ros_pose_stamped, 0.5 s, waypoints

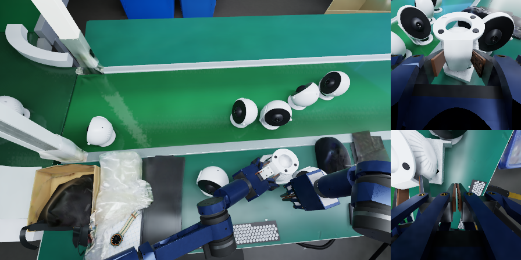R 411 -289 148, -2 2 -100, -96 -27 1, 2. L 500 -268 119, 35 -70 -63, -89 -46 1, 44. Camera 367 1 780, 40 -2 -92, -3 -100 1
right_pose: {position: {x: 0.4106, y: -0.2886, z: 0.1476}, orientation: {x: -0.795, y: 0.606, z: 0.014, w: 0.004}}
right_gripper: {position: 0.0024}
left_pose: {position: {x: 0.5003, y: -0.2678, z: 0.1192}, orientation: {x: 0.772, y: -0.466, z: 0.366, w: 0.231}}
left_gripper: {position: 0.0438}

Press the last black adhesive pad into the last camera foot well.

right_pose: {position: {x: 0.5083, y: -0.3197, z: 0.1733}, orientation: {x: -0.794, y: 0.607, z: 0.019, w: 0.004}}
right_gripper: {position: 0.0000}
left_pose: {position: {x: 0.5003, y: -0.2677, z: 0.1191}, orientation: {x: 0.772, y: -0.466, z: 0.367, w: 0.230}}
left_gripper: {position: 0.0384}
